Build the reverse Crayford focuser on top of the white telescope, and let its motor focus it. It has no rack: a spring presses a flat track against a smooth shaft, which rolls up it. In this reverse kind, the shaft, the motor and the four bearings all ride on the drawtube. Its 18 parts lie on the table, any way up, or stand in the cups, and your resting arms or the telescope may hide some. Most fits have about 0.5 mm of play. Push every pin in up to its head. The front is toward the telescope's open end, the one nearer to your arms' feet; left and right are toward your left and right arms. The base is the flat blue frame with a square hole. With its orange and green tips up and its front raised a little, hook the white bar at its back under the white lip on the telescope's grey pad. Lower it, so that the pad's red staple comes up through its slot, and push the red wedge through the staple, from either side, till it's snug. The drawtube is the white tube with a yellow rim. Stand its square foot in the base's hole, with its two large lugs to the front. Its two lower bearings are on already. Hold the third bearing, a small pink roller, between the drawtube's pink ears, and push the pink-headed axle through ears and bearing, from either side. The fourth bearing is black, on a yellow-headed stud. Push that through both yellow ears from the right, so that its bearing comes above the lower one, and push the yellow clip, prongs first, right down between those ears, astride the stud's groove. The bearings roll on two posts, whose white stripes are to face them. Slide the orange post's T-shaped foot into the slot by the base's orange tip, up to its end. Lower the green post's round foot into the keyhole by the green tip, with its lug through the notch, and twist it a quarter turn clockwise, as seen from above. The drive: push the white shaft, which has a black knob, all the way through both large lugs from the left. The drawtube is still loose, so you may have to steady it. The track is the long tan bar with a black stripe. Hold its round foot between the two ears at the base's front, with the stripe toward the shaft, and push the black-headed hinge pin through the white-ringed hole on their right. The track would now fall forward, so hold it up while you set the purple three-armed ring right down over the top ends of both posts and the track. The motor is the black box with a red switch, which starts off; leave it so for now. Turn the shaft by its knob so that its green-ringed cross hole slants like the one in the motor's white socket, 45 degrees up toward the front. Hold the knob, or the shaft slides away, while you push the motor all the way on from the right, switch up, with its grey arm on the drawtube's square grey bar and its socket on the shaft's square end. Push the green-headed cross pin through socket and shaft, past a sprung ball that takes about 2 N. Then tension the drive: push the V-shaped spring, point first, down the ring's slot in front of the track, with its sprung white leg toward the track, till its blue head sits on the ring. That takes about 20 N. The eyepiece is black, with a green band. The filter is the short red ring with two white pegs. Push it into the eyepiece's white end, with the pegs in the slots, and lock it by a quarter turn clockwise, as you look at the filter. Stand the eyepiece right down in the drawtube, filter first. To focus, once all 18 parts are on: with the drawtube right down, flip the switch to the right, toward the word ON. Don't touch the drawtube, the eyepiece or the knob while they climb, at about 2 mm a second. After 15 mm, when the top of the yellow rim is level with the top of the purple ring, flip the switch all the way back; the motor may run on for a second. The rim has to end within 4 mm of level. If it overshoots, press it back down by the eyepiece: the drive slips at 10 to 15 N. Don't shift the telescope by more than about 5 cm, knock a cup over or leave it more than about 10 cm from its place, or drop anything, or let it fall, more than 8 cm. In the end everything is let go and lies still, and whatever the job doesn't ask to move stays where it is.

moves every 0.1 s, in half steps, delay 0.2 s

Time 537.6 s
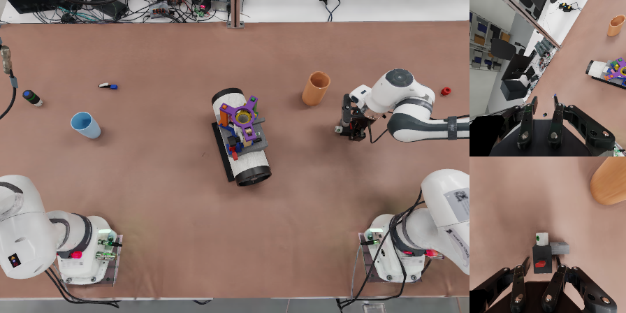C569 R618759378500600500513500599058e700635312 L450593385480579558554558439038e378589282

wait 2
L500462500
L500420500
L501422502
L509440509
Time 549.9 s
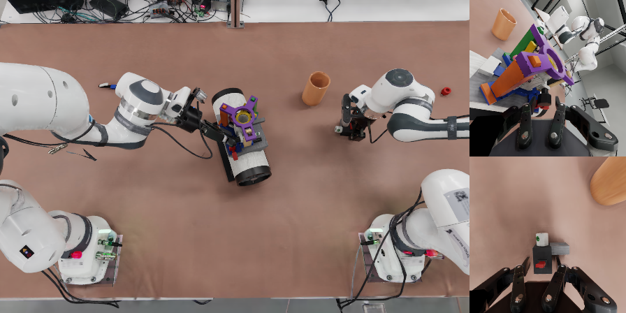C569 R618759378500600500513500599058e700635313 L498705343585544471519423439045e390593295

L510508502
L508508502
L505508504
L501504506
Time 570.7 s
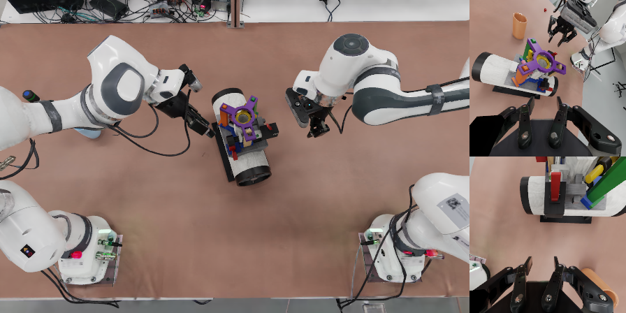C569 R561710357496600493465505594051e676619326 L482689344561577482538452421052e372588275

R601512485497482511500 L487480471517498532500
R582510488498486510500 L489480476515498524500
R585510486499486512500 L495478478515498524500
R588510482499484512500 L497480481517498527500
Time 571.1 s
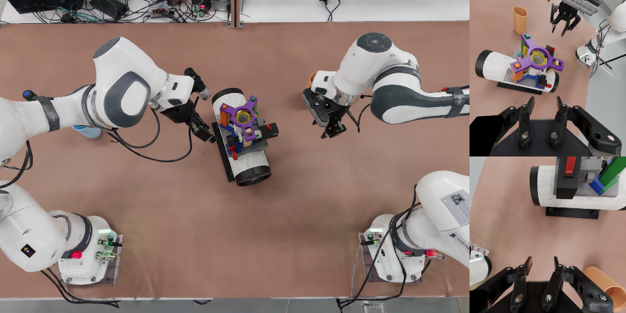C569 R574712357492599488460508591051e688626320 L483687339550586487543462418052e372588271

R599510481499484512500 L502480478519496531500
R577508483501486511500e575554428 L501480486515496524500
R580508484501486511500 L501478488513496525500
R585510481503486510500 L495480491515498528500
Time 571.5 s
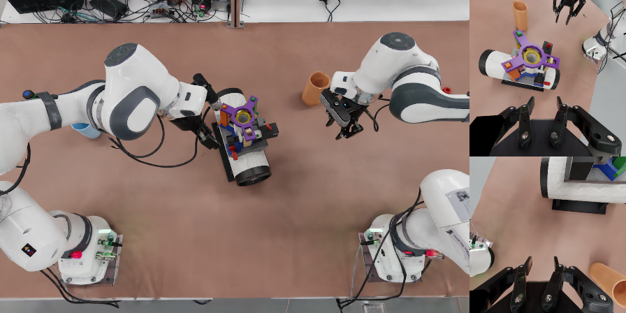C569 R585714356488598484456509589051e698631311 L486686334540591493547473416052e372589268

R597512482500484509500 L495480491517496532500
R577508483502486508500 L495482496513496525500
R578510481503486510500 L498482496512496527500
R580512480501486511500 L496486500513496529500
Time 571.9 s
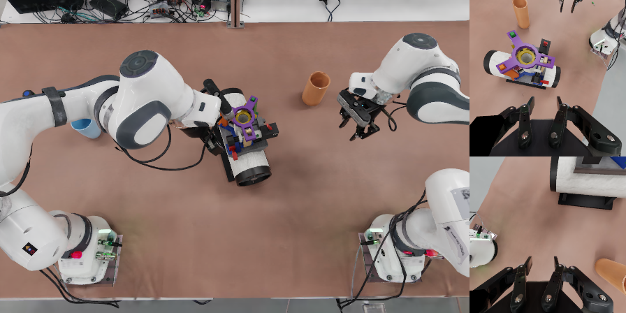C569 R597715355486597481452510587051e705636302 L488684331531595500549484414052e374589266

R592516478500484509500 L498486501516496534500
R572514482502488508500 L503488505512496527500
R574514481501488511494 L501492511508496519500
R577516479501486511494 L497494520504496512500
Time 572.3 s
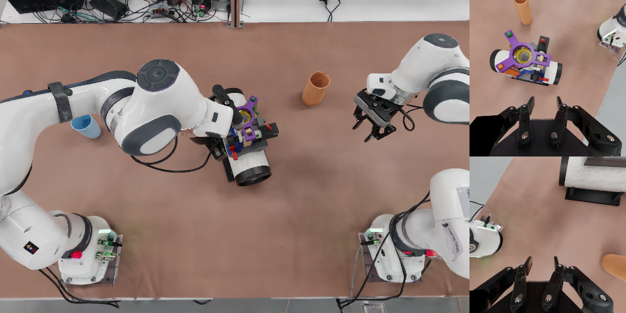C569 R609716354483596478448511585051e710641292 L488683328519598506550496413052e375589266

R590518477500484509495 L488496524503496510500
R571516480502488508500 L485496524503496510500
R573514484502488508500 L486494521503496510500
R577516483502486508500 L492494515504496507500
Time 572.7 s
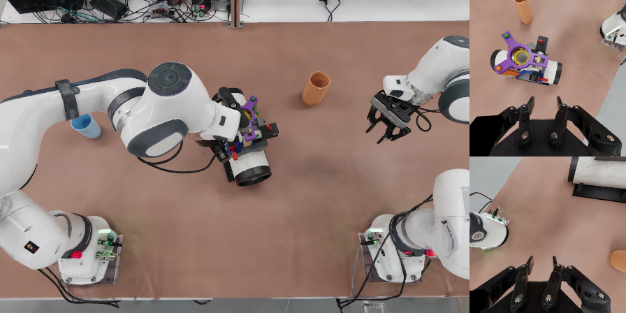C569 R620718353481595474444511582045e713646282 L489683328518598507550497413052e377589267

R591518483500484509500 L498496510
R573516488502488508500
R576516489502488508500e503526433
R582516488502488508500e500522436
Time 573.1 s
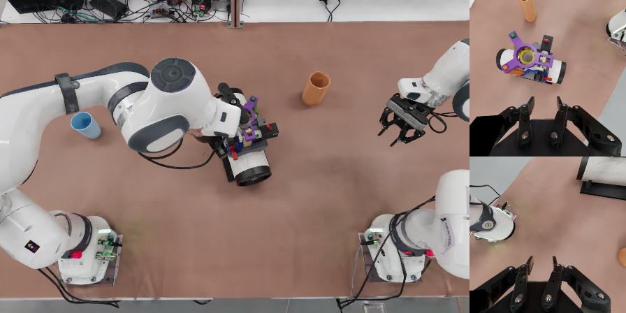C569 R629719351479593471441511580045e714649275 L488682330515599509551500414052e377589267

R593518484501486506500
R577516486501488506500
R578518485501488506495
R582520483501486506495
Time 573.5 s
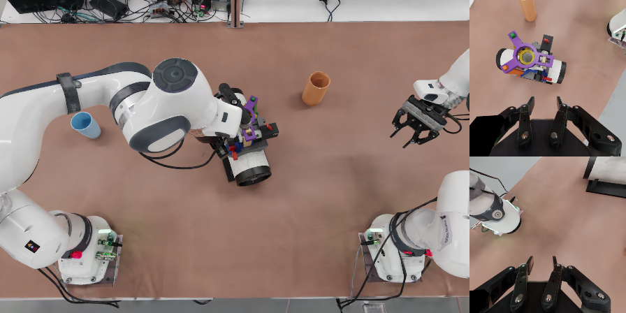C569 R640721350476592469438510578045e714650268 L488682330514599509551500414052e378589267

R593522482498484505495e495512457
R574518485500486504500e496510463
R577518483500486504500
R584520480500486504500
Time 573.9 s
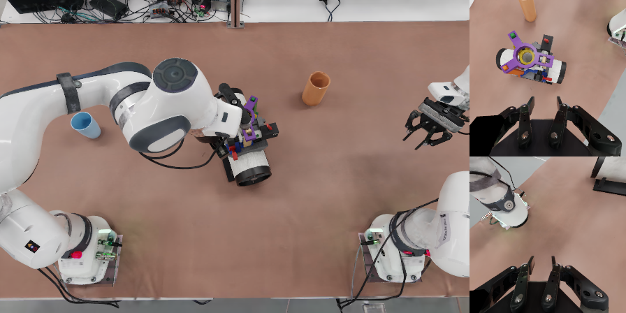C569 R653723349473590465434509575040e714651262 L488682330514599509551500414052e378589267

R597524478497484504500
R578522481499486503500
R580522480497486504500
R583524478497484504500
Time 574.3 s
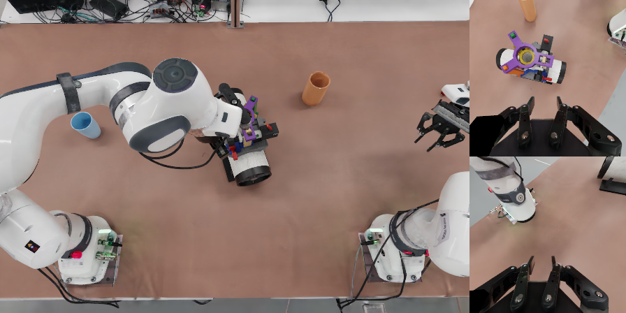C569 R664725347471588462431508572040e713652260 L488682330514599509551500414052e378589267

R596526476497484504500
R577522479499486503500
R581522477497486504494e497500486
R585524473497484504494e497500490
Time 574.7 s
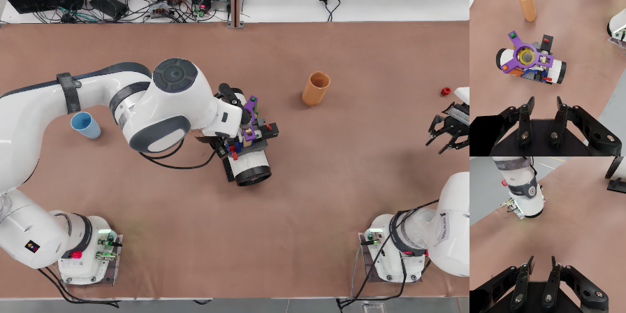C569 R675727346470586459428508569040e713653259 L488682330514599509551500414052e378589267

R598528470496482505494
R579522474496486502500
R582524472495484503500
R586524470495482503500
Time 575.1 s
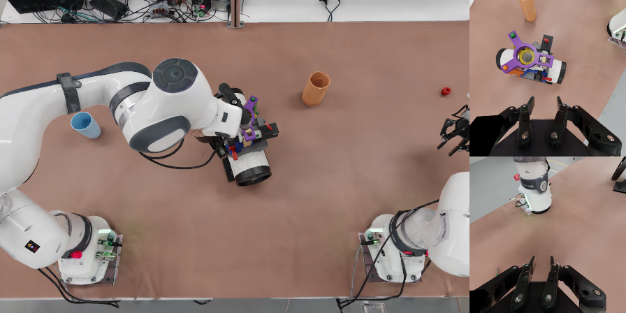C569 R686730345468584456425505566034e714654259 L488682330514599509551500414052e378589267

R597528469493480504500
R577524475494482501500
R578526476492482502500
R582528474490480503500
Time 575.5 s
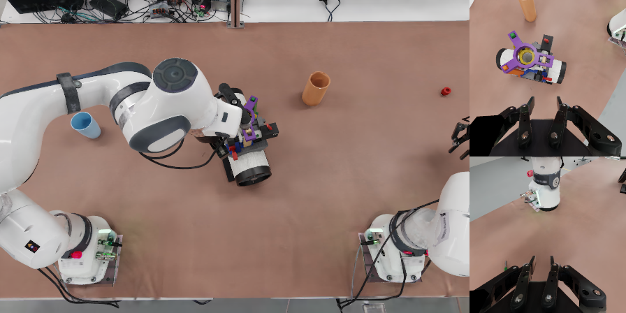C569 R696732342467582454422504563034e714655259 L488682330514599509551500414052e378589267

R593532471488478504500
R574526474490482503500e503492526
R578528472491480505500e503494528
R582530467491478505500
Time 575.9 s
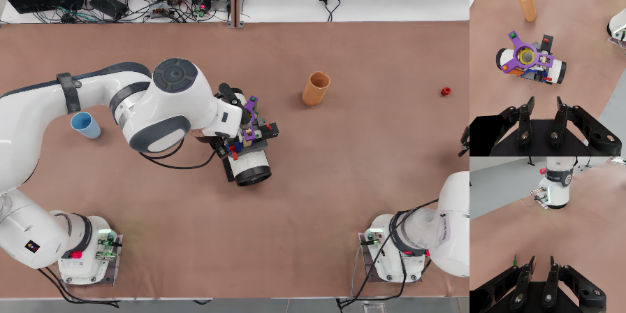C569 R706736340466580450419503559034e715656262 L488682330514599509551500414052e378589267

R591530463488476504500
R577524466488480502500
R567522469488480502500
R558520469490480503500e506518524
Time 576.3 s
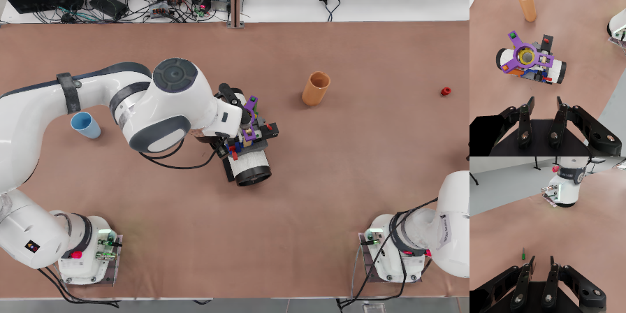C569 R718741338465577446416500554034e716657266 L488682330514599509551500414052e378589267

R554520469490480503500e506522520
R546520471490484503500
R535522477493486504500
R525524480494488506500
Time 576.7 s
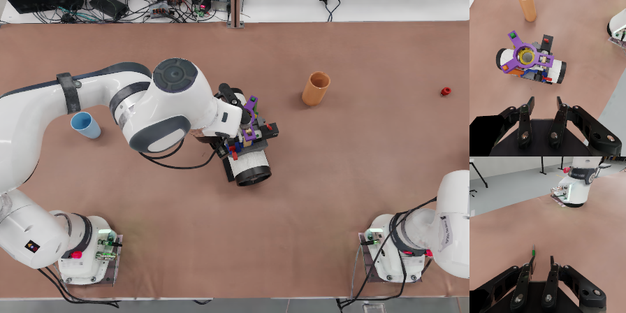C569 R725743336468574441413501550034e716658270 L488682330514599509551500414052e378589267

R522524481496488505500
R519524481496488505500
R519524481496488505500e505538502
R518526479496488505500e505540502
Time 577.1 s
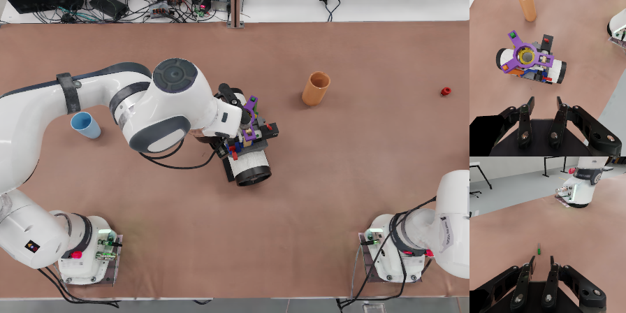C569 R729744335468573440412501548034e716658272 L488682330514599509551500414052e378589267

R511524483497490506500
R505522488498492505500
R502518487498492505500
R502514487497492504500
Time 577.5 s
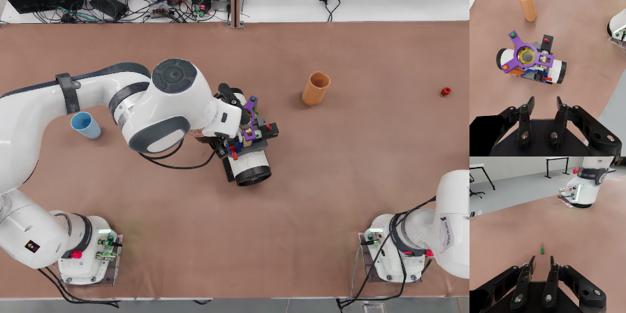C569 R731745334468572438411501546034e717660273 L488682330514599509551500414052e378589267

R502512487497492504500
R502512487497492504500
R500512491499494503500
R498510496
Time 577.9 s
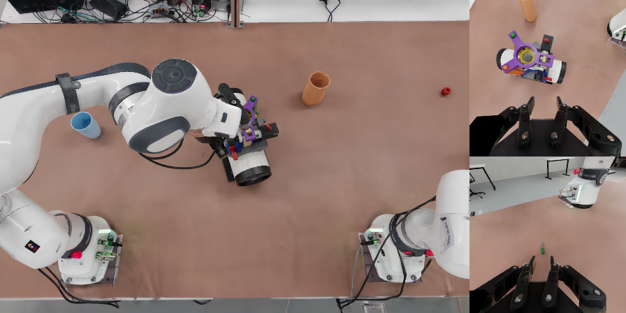C569 R731746333469571437411501545034e717661273 L488682330514599509551500414052e378589267

R497504499
hold
R501496497
R503496496
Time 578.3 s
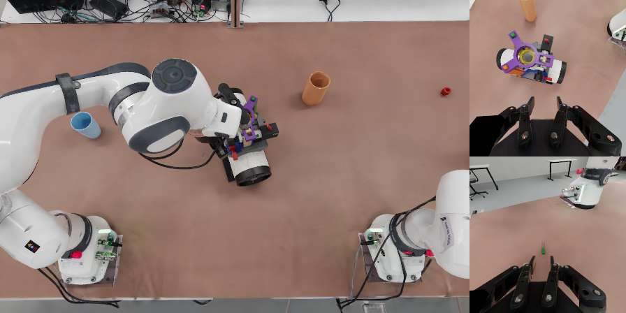C569 R731747333469571436410500543034e717664273 L488682330514599509551500414052e378589267

R502498495
R502498495
R500500496
hold
hold
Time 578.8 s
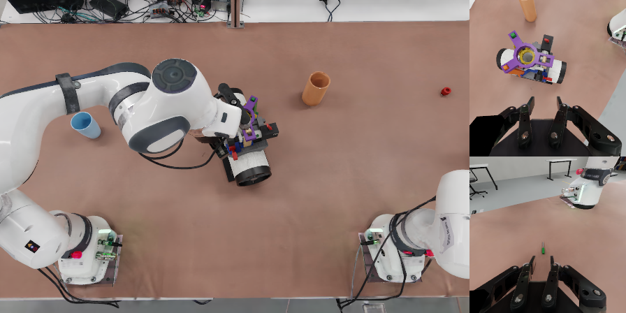C569 R731747333469571437410499544034e717664273 L488682330514599509551500414052e378589267

hold
hold
R493514479499496498488
R489526463500496500488
R487534450500494500489
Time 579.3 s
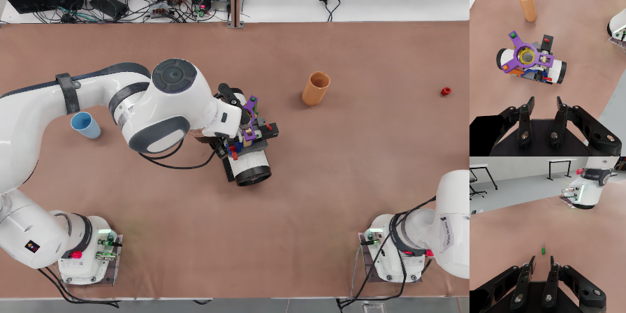C569 R731747332469571437410499544034e717664272 L488682330514599509551500414052e378589267

R487538450
R486538462
R486534474
R489530483
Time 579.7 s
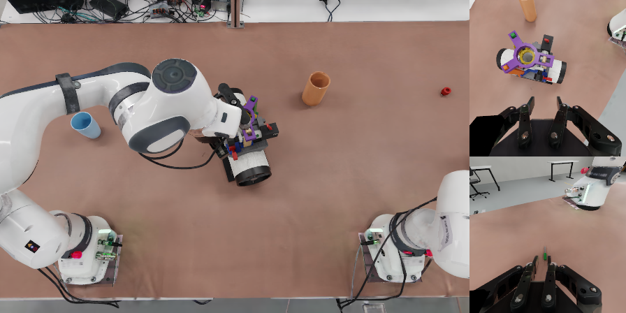C569 R730751325470570435409500542022e717664267 L488682330514599509551500414052e378589267

R491524491
R492524493
R493524495
R493522495
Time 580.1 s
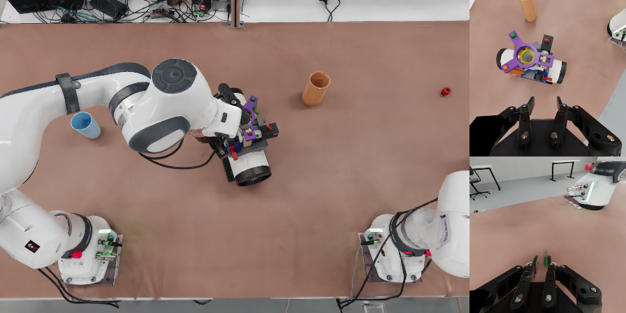C569 R729754322471570435409500541022e716665264 L488682330514599509551500414052e378589267

R492522498
R493520499
R494518501
R496518502
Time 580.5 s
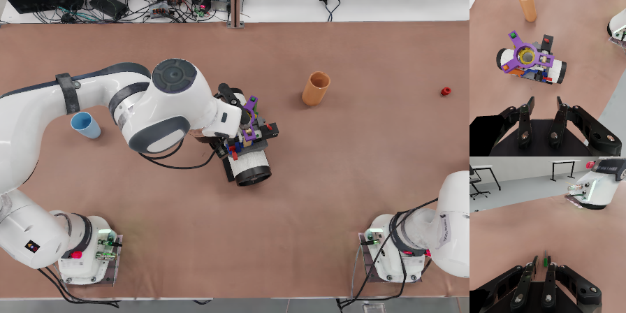C569 R728755321471570435409500541022e716665263 L488682330514599509551500414052e378589267

R496516502
R496516502
R496516502
R495514503e499498498
